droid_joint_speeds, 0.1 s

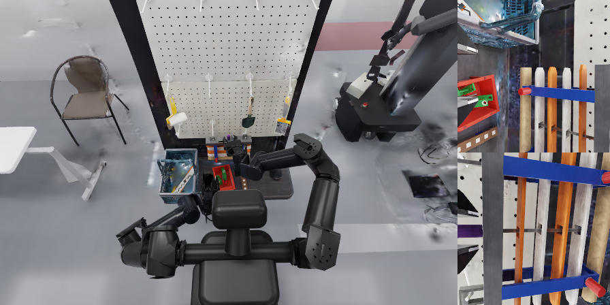R joints -105 -20 129 -103 62 24 51, 596 23 379, 90 23 -38, -25 97 0, 31. L joints -13 42 -50 -127 63 21 69, 435 123 235, 87 4 -50, 4 -100 0, 47. Camera -156 18 1342, 57 1 -82, 0 -100 -1

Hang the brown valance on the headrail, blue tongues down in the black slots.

[0.00, 0.00, -0.01, 0.02, -0.02, -0.01, -0.01, 0.66, 0.00, 0.00, 0.00, 0.00, 0.00, 0.00, 0.00, 0.55]
